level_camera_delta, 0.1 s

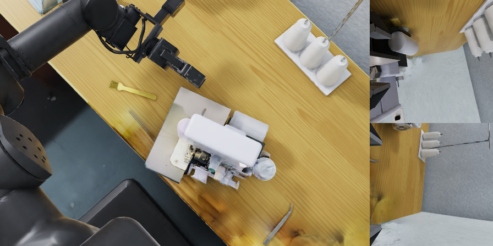R 228 884 -123, 60 28 75, 78 -2 -62, 107. L 33 932 303, 81 11 -58, -4 -97 -24, 68. Camera 1053, 0 98 22, 100 0 0

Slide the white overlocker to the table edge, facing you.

L513499495501504500501
